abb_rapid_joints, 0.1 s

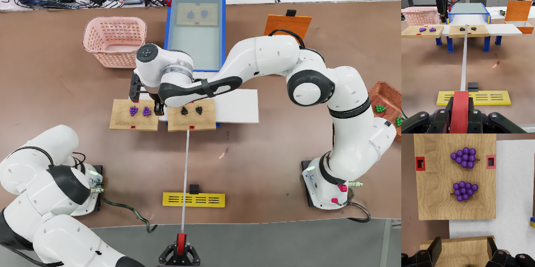R joints 40 45 41 -76 -29 111 -3, 256 157 197, 0 0 -100, 100 -6 0, 66. L joints -144 36 3 -91 37 78 -145, -262 73 213, 87 -5 -49, -5 -100 1, 21. Camera -304 -4 1267, 38 1 -93, -2 -100 -1
T_ROB_R: MoveAbsJ [40.4,44.6,41.3,-76.3,-29.3,110.6,-2.6], vmax, fine, tool0;
T_ROB_R: g_MoveTo 65.8;
T_ROB_L: MoveAbsJ [-144.4,36.1,3.3,-90.9,36.8,77.8,-144.6], vmax, fine, tool0;
T_ROB_L: g_MoveTo 21.1;

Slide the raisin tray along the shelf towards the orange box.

T_ROB_R: g_MoveTo 65.7;
T_ROB_L: MoveAbsJ [-144.5,37.8,3.4,-89.1,36.5,77.2,-144.5], vmax, fine, tool0;
T_ROB_L: g_MoveTo 0.2;
